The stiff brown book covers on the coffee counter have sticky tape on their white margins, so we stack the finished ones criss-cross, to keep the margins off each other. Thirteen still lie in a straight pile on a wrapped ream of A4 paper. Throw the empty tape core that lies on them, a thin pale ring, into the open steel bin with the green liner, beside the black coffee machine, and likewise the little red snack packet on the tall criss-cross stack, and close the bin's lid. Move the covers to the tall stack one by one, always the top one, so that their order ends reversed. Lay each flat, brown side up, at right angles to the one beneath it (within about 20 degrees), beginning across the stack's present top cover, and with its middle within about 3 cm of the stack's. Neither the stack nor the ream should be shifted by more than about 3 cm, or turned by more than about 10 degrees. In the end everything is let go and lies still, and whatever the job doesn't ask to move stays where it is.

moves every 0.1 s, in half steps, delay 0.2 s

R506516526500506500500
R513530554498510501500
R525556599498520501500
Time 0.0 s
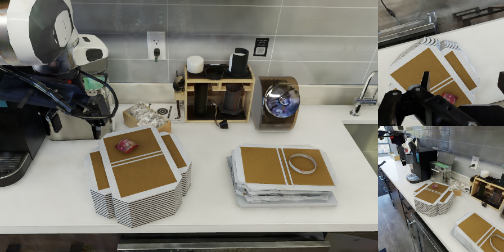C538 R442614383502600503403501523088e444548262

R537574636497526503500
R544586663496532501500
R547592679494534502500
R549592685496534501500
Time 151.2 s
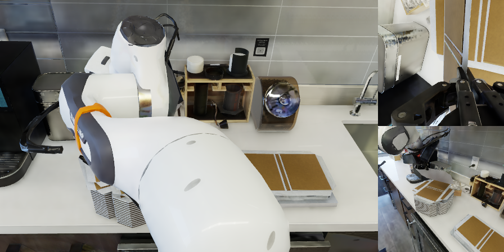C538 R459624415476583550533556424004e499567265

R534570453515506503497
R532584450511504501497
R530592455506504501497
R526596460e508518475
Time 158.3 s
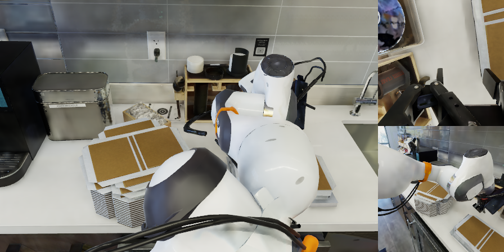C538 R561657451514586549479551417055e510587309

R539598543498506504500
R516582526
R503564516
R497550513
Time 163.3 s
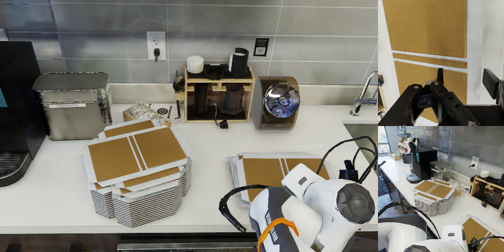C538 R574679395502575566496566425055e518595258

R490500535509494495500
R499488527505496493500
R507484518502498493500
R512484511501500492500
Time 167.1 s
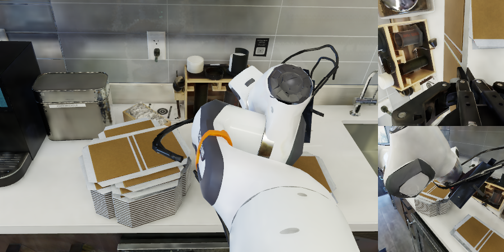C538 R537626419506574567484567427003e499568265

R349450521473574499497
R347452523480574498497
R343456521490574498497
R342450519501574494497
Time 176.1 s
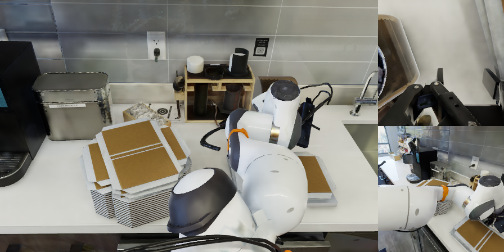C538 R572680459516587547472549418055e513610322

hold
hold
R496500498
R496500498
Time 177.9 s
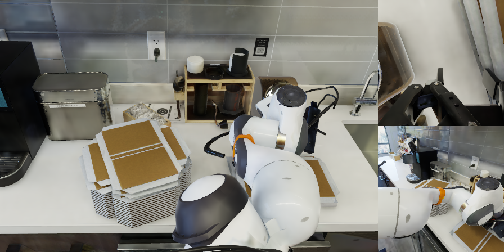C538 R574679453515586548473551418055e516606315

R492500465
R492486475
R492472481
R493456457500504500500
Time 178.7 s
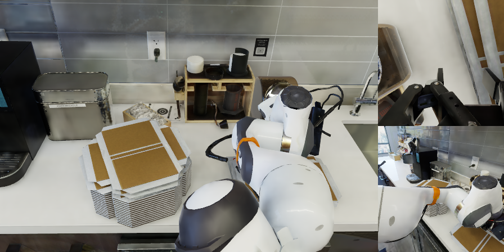C538 R574673446515586549474552418055e518601305

R474516303523468496500e508470291
R466520305524466498500
R458514314527466498500
R456516350527468501500
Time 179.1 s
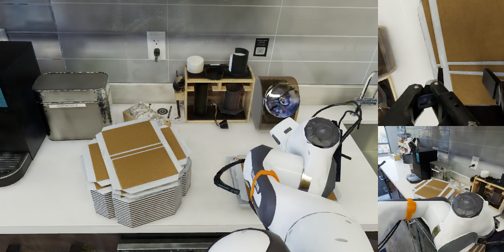C538 R576674421511581558485559420055e521597281

R459522381530470501500
R466532443525478502500
R471540490519486505500
R478522521515492503500
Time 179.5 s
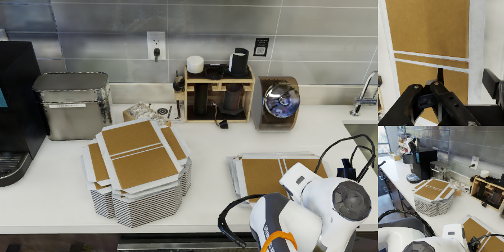C538 R574679395503576565498565424055e520601256

R487506529508496501500
R498494523
R506488513
R512488508
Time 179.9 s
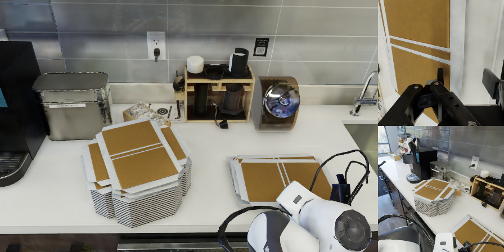C538 R569685395497572570500570428055e520609250

R514488504
R510490502
R507494502
R503496500
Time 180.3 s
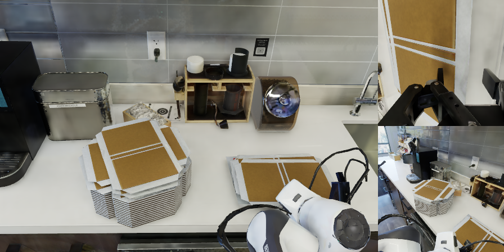C538 R570684396498571571500571429055e521610251

hold
hold
hold
hold
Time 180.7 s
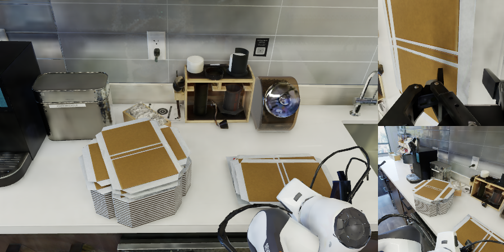C538 R571683397499571571501571429055e521609251

hold
R496502498
R496502498
R496502498
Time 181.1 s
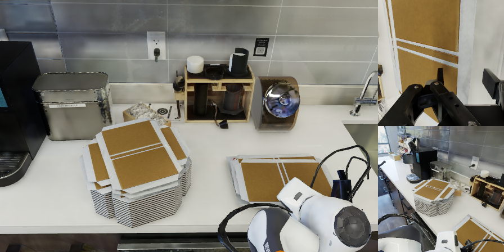C538 R571683396499571570501570429055e521609252

R496502508501500502460
R497502515501500502460
R497502513500500500460
R501502507500500500460
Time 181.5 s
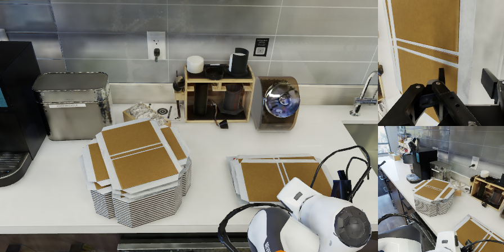C538 R571683397499571570501570429047e521609252

R505502503500502500469
R507502499500502500478
R493486498498502501479
R477470498498500501479
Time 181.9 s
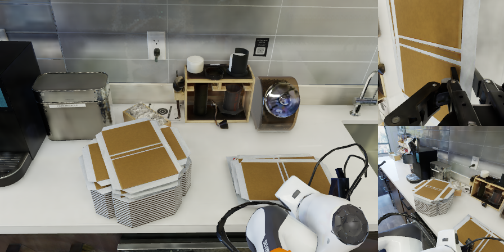C538 R570683398499570571501571430022e521608253

R465434505
R452408508496500501481
R456378526494500502483
R464360538491500502486
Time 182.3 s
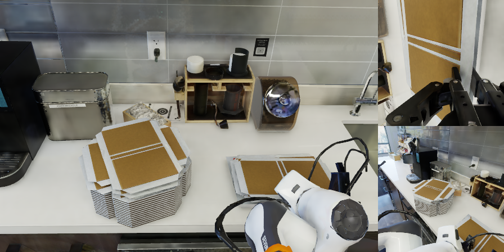C538 R569676400499569573501573431016e520606253

R467354548490500500490
R469354554490502500493
R453354537487500500500
R437350521486498499500
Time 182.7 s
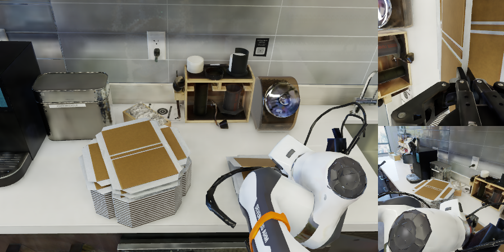C538 R562655408498568573502573432004e518597255

R414342503480492498500e447408508
R401338491475488498497e441406507
R379356486473486496497
R364374486475486495497
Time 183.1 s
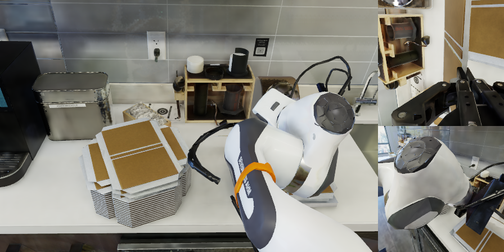C538 R548633415493572569505569428004e513586259

R348412489479486494497
R335442489485486494497
R328470487492486496497
R325486486496486498497
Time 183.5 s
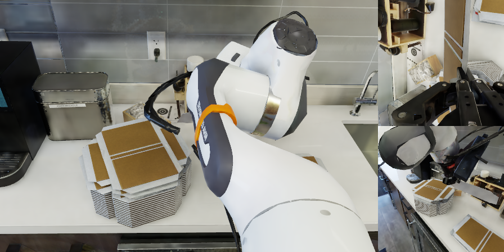C538 R522616416487580559515561422004e506575261

R325490486499488498497
R326486491502488499497
R327480498504488499497
R328476505506488498497e488486517
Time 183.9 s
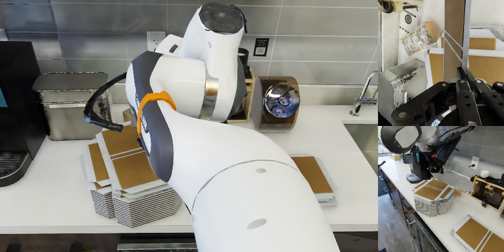C538 R491616417482583553524556421004e502570263

R366496507507490499497e495490519
R404516509509494498497
R470534491512500498497
R515542474513504500497
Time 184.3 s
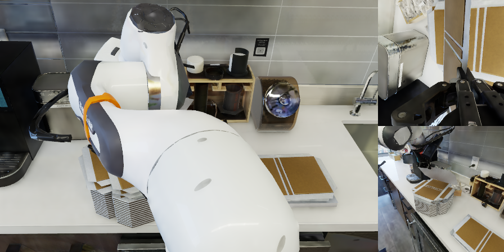C538 R462620416477584549531554422004e500567267

R544544459517504502497
R555548444517504502497
R554562437514502501497
R551572437511502501497e527552423
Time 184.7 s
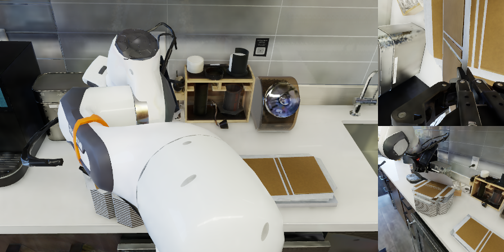C538 R458628414476582552531557424004e499567266

R543572446510500500495
R537570454509500498494
R532564460507500496493
R529562466505500496491
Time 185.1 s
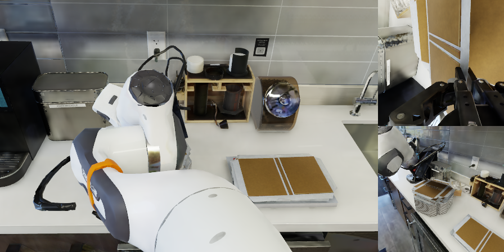C538 R462638408474578557528562427009e502572258

R525554474503500495491
R523548478503500495490
R521542485502500493489
R520540486501498492488
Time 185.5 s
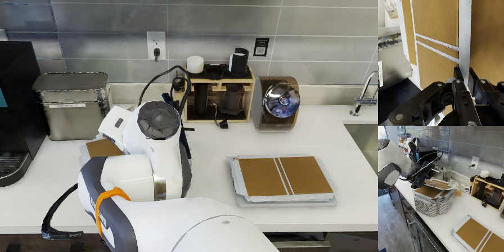C538 R464646404473576559526565429012e503574255

R521536488500498490490
R521532491500498490490
R519524495500500490490
R517516496500500490490
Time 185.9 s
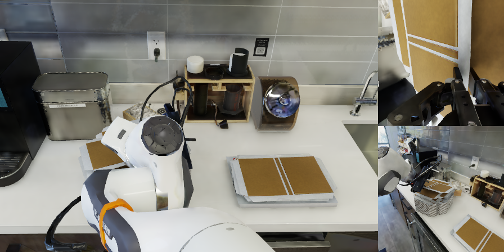C538 R464651402472575560526566429014e503574255

R517510499500500490490e499500498
R517506499500500490490e500502497
R517504499500500490490
R517502499499500493490
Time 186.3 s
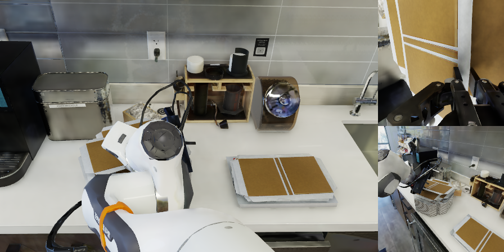C538 R464653402473576559527565429015e503573255

R516500500499500493490
R516500500
R513498500
R511498501
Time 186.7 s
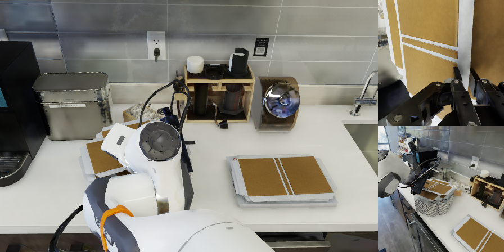C538 R465654402474576560529565430015e503573256

R508496501
R506496501
R503496500
R500496500
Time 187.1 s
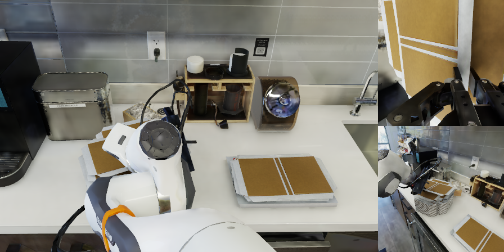C538 R466654402476577559530564429015e503573256

R497496500
R496496501
R496496501
R494496499
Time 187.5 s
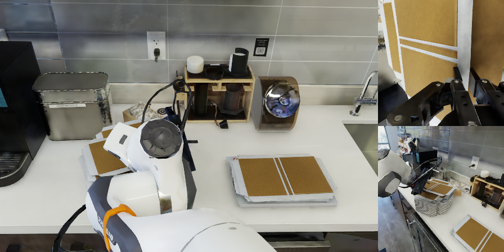C538 R467654402476577559530563429015e503574255

R494496499
R494496499
R496496501
R496494501501500502540
R496492501501500502540
R497484497501500502539
R497472497504500502529
R499438493504500502519
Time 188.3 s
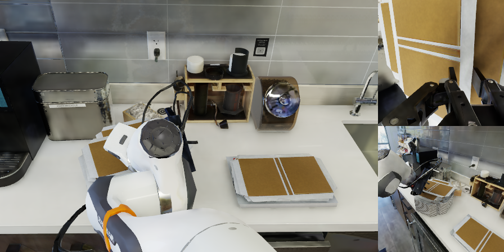C538 R467655401476578558529563428031e503574255

R501410489505500503509
R542398510503508503500
R583398535500514503500
R632428572495524504500e515496537
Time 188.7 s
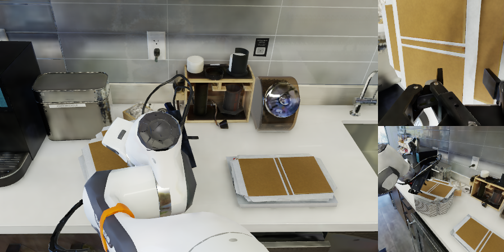C538 R468649400478579558529562427056e503575252

R661456600491530502500e515476584
R673484621490532500500
R678502636487534500500
R679516640487534497500
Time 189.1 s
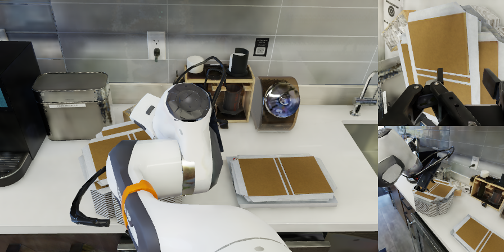C538 R488640406485580558519560422055e504577252

R681522641488536495500
R682530638489534493500
R681536633491534495500
R677544629492532496500
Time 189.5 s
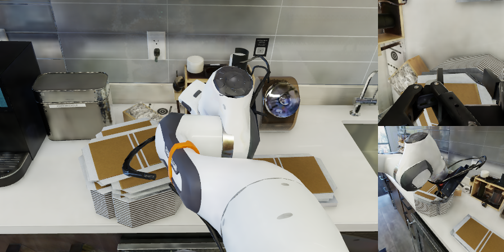C538 R515645423494583555504555417055e508575271

R673554624493530498500
R669564622494530499500
R662576623497528503500
R648586619498524504500
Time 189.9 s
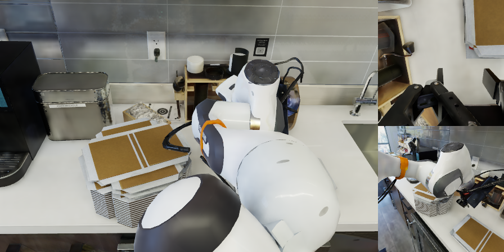C538 R542653438506586551491551415055e511580292

R638596614501522504500e504638655
R602602589501516504500e498624623
R570602566500508503500
R533588543
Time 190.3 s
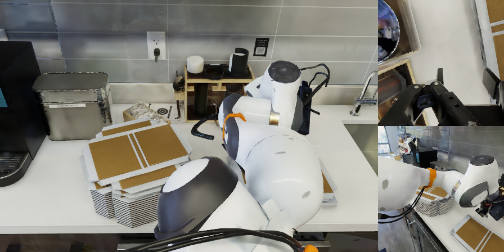C538 R565663452513587548479550416055e513593310

R512574527
R501558517
R496546514
R494534515502494499500
